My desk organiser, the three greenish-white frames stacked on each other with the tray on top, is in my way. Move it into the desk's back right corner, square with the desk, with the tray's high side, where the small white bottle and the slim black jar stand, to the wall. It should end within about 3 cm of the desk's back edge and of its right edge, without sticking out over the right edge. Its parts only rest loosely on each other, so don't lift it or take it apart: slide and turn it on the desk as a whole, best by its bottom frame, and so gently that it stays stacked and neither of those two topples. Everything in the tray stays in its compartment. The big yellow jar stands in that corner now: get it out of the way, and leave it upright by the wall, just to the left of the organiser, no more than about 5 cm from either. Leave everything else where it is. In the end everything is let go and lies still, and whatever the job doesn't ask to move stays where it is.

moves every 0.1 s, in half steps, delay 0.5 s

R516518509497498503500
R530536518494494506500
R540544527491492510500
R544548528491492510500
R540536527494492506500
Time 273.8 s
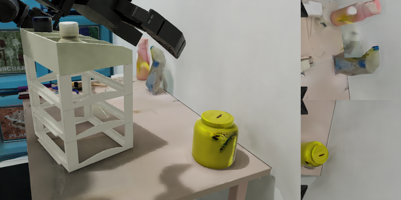C522 R508527374563558551562501422108e391514329 L452562506579557523526503403108e321513463

R538540524491492508500e567494485
R544546526489492509500e575492488
R540540525491492508500
R538538526494494506500
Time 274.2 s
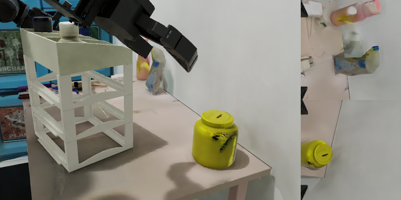C522 R513535377558564551565501424108e400514327 L452562506579557523526503403108e321513463

R537538524492494506500
R533532521492494506500
R529524515494496505500
R523520513495496503500
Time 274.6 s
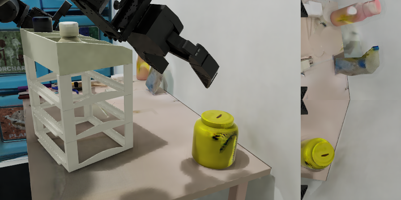C522 R521544382551570549569501428108e414514325 L452562506579557523526503403108e321513463

R517516512495496503500
R514512509
R513510506497498501500
R511510505
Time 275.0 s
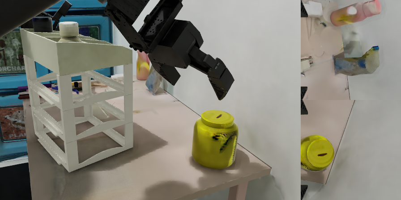C522 R528551386546575548572501430108e424513326 L452562506579557523526503403108e321513463

R511506505497498501500
R509508505
R511508505497498501500
R507506504
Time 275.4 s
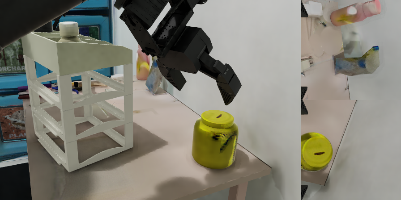C522 R531555388543577547573500432108e429512327 L452562506579557523526503403108e321513463

R504500501
hold
hold
hold
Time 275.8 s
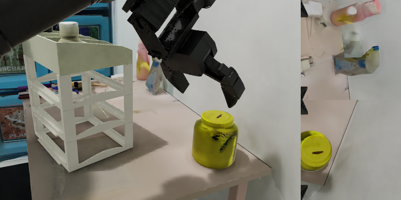C522 R533557389542578546574500432108e431511328 L452562506579557523526503403108e321513463

R510514509
R517528518
R520536525
R521536525
R521538527
R519536527
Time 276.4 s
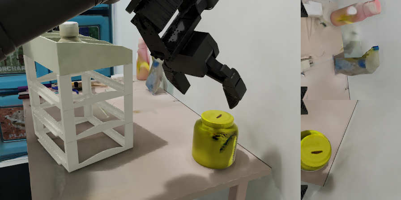C522 R534558389542579546574500433108e433511329 L452562506579557523526503403108e321513463

R511522518
R510516514
R513516512
R507514511
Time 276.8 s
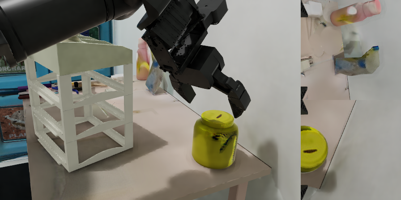C522 R538565393542579546574500433108e435512333 L452562506579557523526503403108e321513463

R504504508500500500460
R503500505500500500460
R501500503500500500460
R499500502500500500460
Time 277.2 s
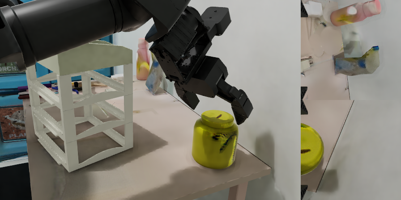C522 R541570397542579546574500433108e437512336 L452562506579557523526503403108e321513463

R499500502500500500460
R499500502500500500460
R499500502500500500460
R497490501
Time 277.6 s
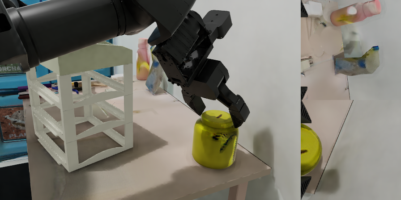C522 R542571398541579546574500433087e438512337 L452562506579557523526503403108e321513463

R500480500
R502472501
R504470499
R506478500
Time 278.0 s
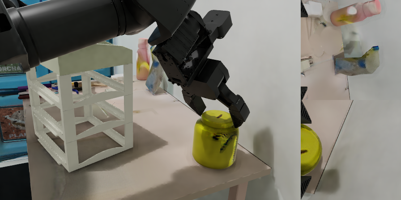C522 R542571398541579546574500433087e438512337 L452562506579557523526503403108e321513463

R506488500
R504492499
R504492499
R504492499
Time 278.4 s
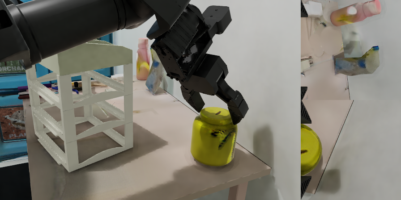C522 R541568398541579545574500433087e438512337 L452562506579557523526503403108e321513463

R504496499
hold
hold
hold
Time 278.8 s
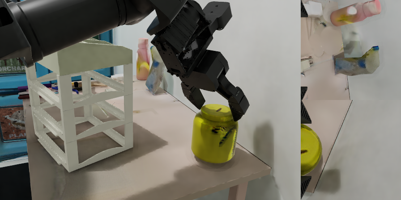C522 R541567398541579545574500433087e439512337 L452562506579557523526503403108e321513463

hold
R492500525500492500490
R485498548500484500490
R477500566500478500490
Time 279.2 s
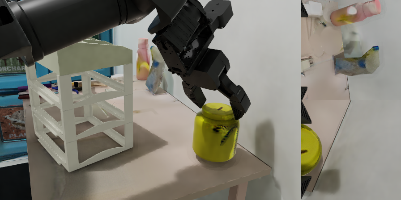C522 R542566398541579546574500433087e439512337 L452562506579557523526503403108e321513463

R477500568500476500490
R479502567500478500490
R480500565498478499490
R479500569498478499490
R479500569498478499490
R478502571500476500490
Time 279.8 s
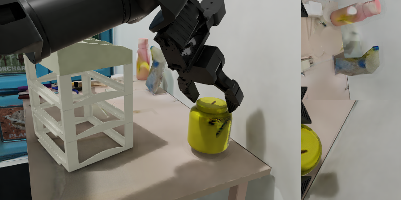C522 R538566408536578551582500442087e441511338 L452562506579557523526503403108e321513463

R478500573500476500490
R478500571498478499490
R478500573498476499490
R477500575500476500490
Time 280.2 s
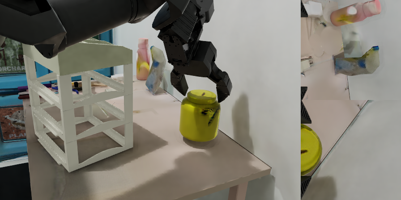C522 R534565421527579555590500456087e446509341 L452562506579557523526503403108e321513463

R480500565501478498490
R487500542501486498490
R490506532498490499490
R487510534498488499490
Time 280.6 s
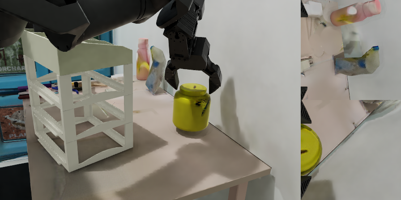C522 R530565435517579559596500471087e451507346 L452562506579557523526503403108e321513463

R486510538500488500490
R489510528500492500490
R491508522500494500490
R493504515
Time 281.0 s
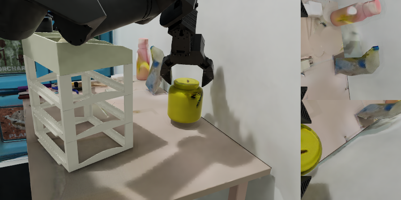C522 R527565446510579561599500484087e455505351 L452562506579557523526503403108e321513463

R498508508
R498512506
R496516505498498499490
R496516505
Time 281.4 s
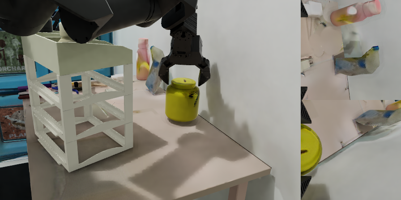C522 R525567452506579562600500490087e456505355 L452562506579557523526503403108e321513463

R496514505
R496510505
R497504503500498500514
R497502503500498500514
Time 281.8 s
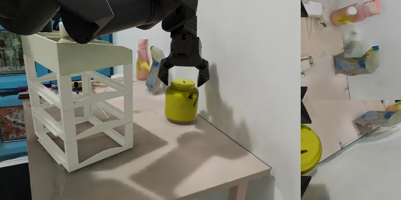C522 R524569453505579562600500491087e457504356 L452562506579557523526503403108e321513463

R497502501500500500511
R496506501499500502506
R496506501
R496504501
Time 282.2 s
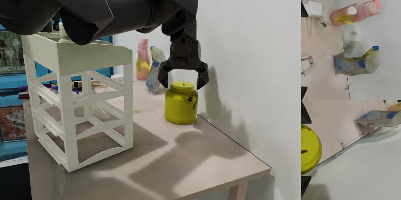C522 R524571453505579561600500492087e457505357 L452562506579557523526503403108e321513463

hold
hold
hold
hold
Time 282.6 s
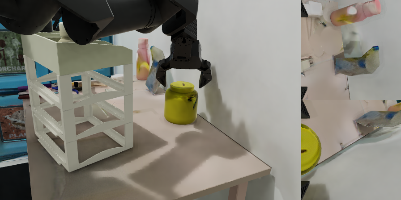C522 R524571454505579562600500492099e457504357 L452562506579557523526503403108e321513463

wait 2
R499480483
R497462468
R502448440501498498500
R500446420503496499500
R504464413503494497492
R502484419503492497492
R497496422504492499493
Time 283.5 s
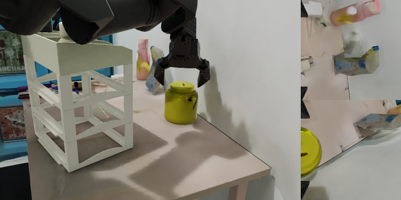C522 R523568452504579562600501493099e456504355 L452562506579557523526503403108e321513463

R499496422504492501491
R500498420502490501493
R501496423503490499495
R495500421504492499492
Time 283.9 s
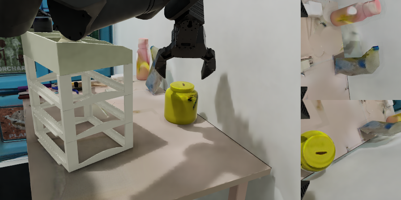C522 R523559438502577563600500497096e456502341 L452562506579557523526503403108e321513463

R491502422504490501493
R489506421504490501495
R484506424504488499492
R476510423504486501493
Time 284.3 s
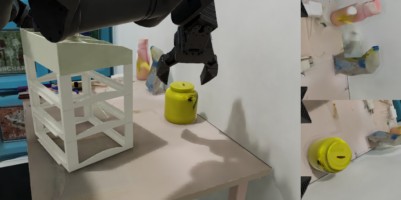C522 R521558424496575566600500506087e453500330 L452562506579557523526503403108e321513463

R474512427504486501495
R471514430506486502492
R464516432506486502494
R464516434506486502495
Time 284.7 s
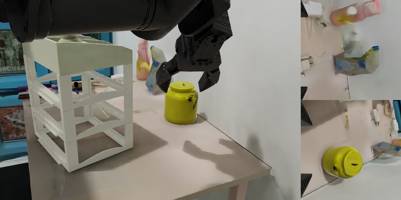C522 R519557410490572569599500515079e449497321 L452562506579557523526503403108e321513463

R459518437505484504493
R458520441503484503494
R457520443504486501500
R454518444506484502494
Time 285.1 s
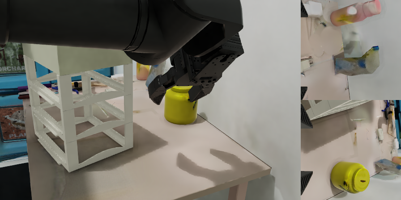C522 R512559396481569570596500526071e446494315 L452562506579557523526503403108e321513463

R452520445505484504495
R455520450505484504500
R448522459505484504494
R443522468507486504495
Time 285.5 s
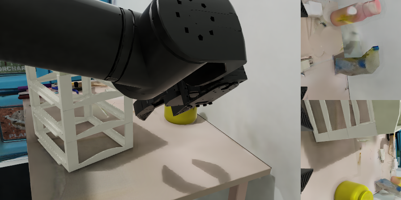C522 R503562385471565570592500538064e444494312 L452562506579557523526503403108e321513463

R438524470507486504500e499498497
R436528482505486504500e498494493
R438526489501486504500
R450518499501490503500
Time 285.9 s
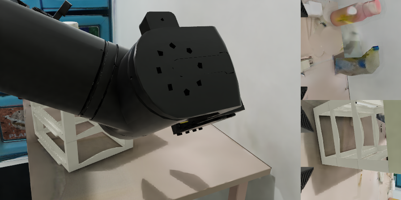C522 R492566374461562568587500550059e442495312 L452562506579557523526503403108e321513463

R456516499501492503500
R473510498
R479510502e506490494
R478508504502496501500e507488492
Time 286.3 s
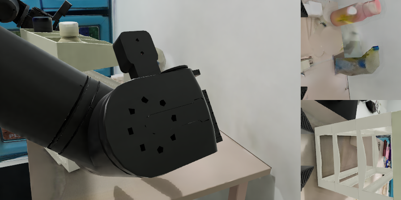C522 R480570370452557566581500559055e441496312 L452562506579557523526503403108e321513463

R475508499499494502500
R485506502
R487506500500498500500
R484506499
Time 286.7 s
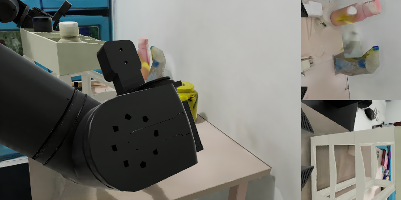C522 R473573370449556565579500562055e440496312 L452562506579557523526503403108e321513463

R485506502502498501500
R484506499e509492499
R489506501500498500500e511490497
R495502494
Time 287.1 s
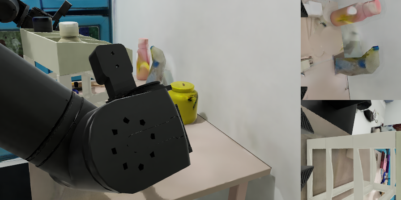C522 R470574371447555564577500563055e440495311 L452562506579557523526503403108e321513463

hold
hold
hold
hold
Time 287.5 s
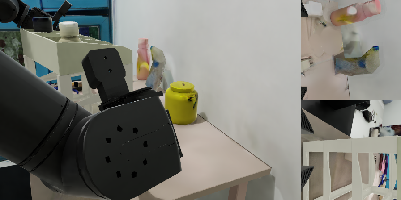C522 R467575372446554565577500564055e440495311 L452562506579557523526503403108e321513463

R491510510
R479520521
R468526528
R466526527
R478516518
R481514513
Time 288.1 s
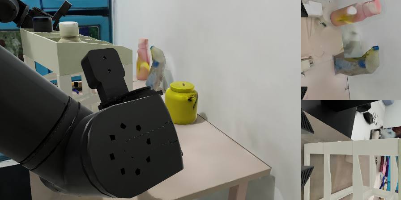C522 R466576372446555564576500565055e441494311 L452562506579557523526503403108e321513463

R483516514
R479516514
R482514511
R487508507
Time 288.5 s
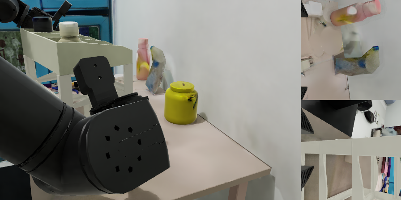C522 R462580377446555564576499565055e439496311 L452562506579557523526503403108e321513463

R490508505
R490510505
R487510507
R489510507499502502500
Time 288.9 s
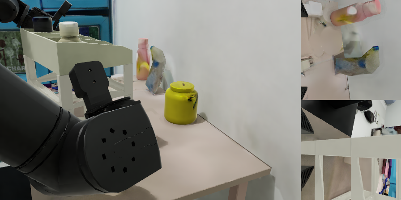C522 R459582379446555564576499565055e438497312 L452562506579557523526503403108e321513463

R487508507
R490506505499500502460
R494504500499500502460
R496502499500500500460
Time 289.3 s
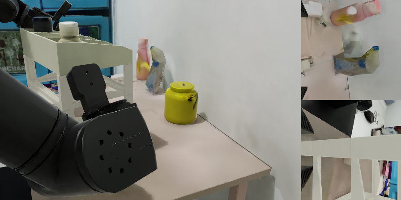C522 R458584381446555564576499565055e438498313 L452562506579557523526503403108e321513463

R498502499500500500473
R498502499500500500477
R498502499500500500477
R498502499500500500477
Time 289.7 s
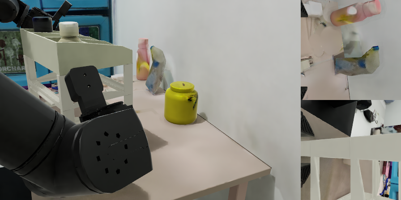C522 R457585382446554564577500564036e437499313 L452562506579557523526503403108e321513463

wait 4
R496498499500504500490
R494494498500510500490
R493496496499512502490
R495496496500510500490
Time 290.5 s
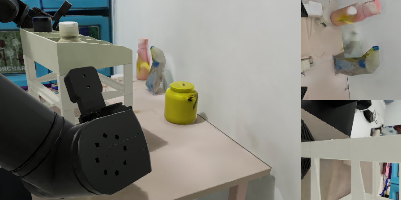C522 R457585382446554564577500564024e437499313 L452562506579557523526503403108e321513463

R497496497500510500490
R497496495500512500490
R499496497500512500490
R499496497500512500490
R499496497502512501490
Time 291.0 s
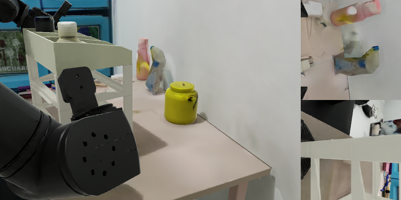C522 R455585382450554568581500559024e435497309 L452562506579557523526503403108e321513463

R497496497502512501490
R496496499500510500490
R494496498500510500490
R496496499500512500490
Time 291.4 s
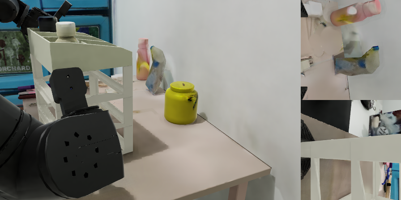C522 R454585381456555571585500553024e432494306 L452562506579557523526503403108e321513463

R496496499500512500490
R498496499500512500490
R500496500500512500490
R499496502502510501490
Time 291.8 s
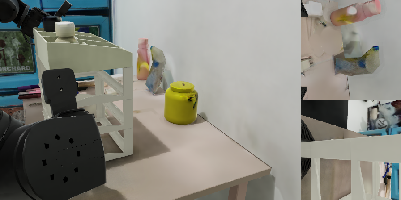C522 R453585381462554575589500546024e430492303 L452562506579557523526503403108e321513463

R497496501502510501490
R497496501500512500490
R496496501500512500490
R497496501500510500490
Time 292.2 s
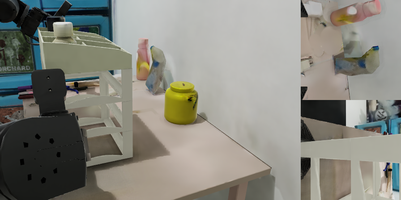C522 R452585381468555577592500538024e428489300 L452562506579557523526503403108e321513463

R499496502500510500490
R499496502502512501490
R499496502502512501490
R497496503500512500490
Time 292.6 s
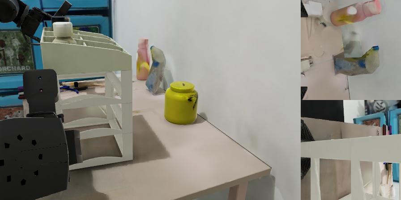C522 R451585381474555580595500531024e426487298 L452562506579557523526503403108e321513463

R497496503500512500490
R497496503500510500490e483494493
R499496504500510500490
R501498503502508501490
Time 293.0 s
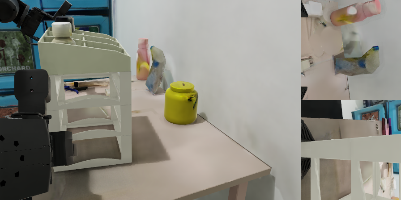C522 R450585382481555582597500523024e424485296 L452562506579557523526503403108e321513463

hold
R504496501
R504496501
R504496501
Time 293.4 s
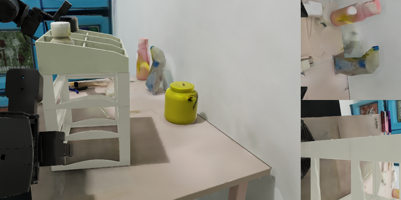C522 R449585382487555582599500516024e422483295 L452562506579557523526503403108e321513463

R504496501
hold
hold
hold
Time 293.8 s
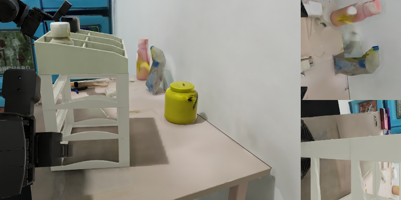C522 R449585382488555583599500514024e421483294 L452562506579557523526503403108e321513463

hold
R499498504500504500490
R497500503500508500490
R494500505500510500490
R494500505500512500490
R492500504500510500490
R493500502500510500490
